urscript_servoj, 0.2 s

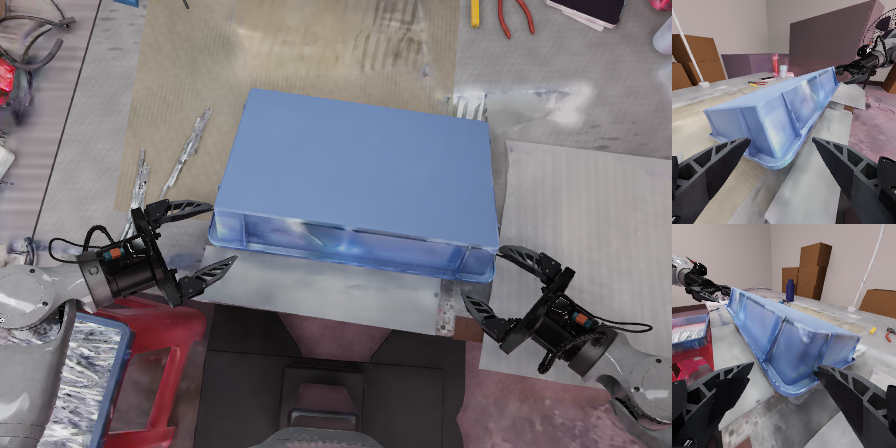R joints -134 -18 76 -104 40 -32 17, 268 -213 119, 57 74 -35, 79 -61 0, 79. L joints 124 -64 -106 -103 -12 -8 -62, 283 189 126, 51 -78 -36, -84 -54 0, 79. Camera 150 16 850, 23 0 -97, 10 -99 2
servoj([-2.3375, -0.3198, 1.3262, -1.8089, 0.7032, -0.5657, 0.2929]) # right
rq_move(0) # right
servoj([2.1708, -1.1114, -1.8484, -1.7891, -0.2153, -0.1392, -1.0835]) # left
rq_move(0) # left

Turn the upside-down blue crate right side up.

servoj([-2.4198, -0.2297, 1.3762, -1.8679, 0.7422, -0.5958, 0.2584]) # right
servoj([2.1853, -1.0991, -1.8614, -1.8403, -0.2382, -0.1113, -1.1026]) # left
